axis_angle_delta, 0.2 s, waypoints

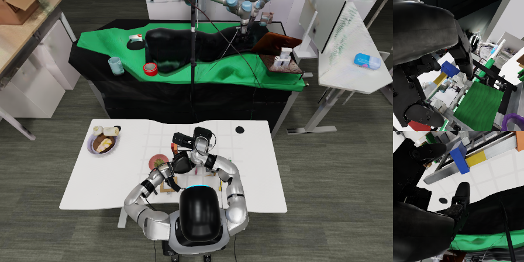R 393 -13 249, 2 26 -97, 100 -8 0, 52, tips -10 56 129, -3 118 127, -44 50 62. L 352 39 167, 77 -9 -63, 11 99 -1, 67, tips -18 -46 127, -20 -126 126, -52 -47 58. Camera -146 11 1138, 57 -3 -82, -7 -100 -1

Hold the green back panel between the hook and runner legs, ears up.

right position: 0.0 0.0 0.0; rotation: -0.07 0.61 -0.79 0.1; gripper: 5.8; thumb: 0.0 0.0 0.0; index: 0.0 -0.1 0.0
left position: 0.8 -0.1 -0.1; rotation: 0.83 0.11 0.55 0.1; gripper: 2.3; index: 0.0 0.0 0.0
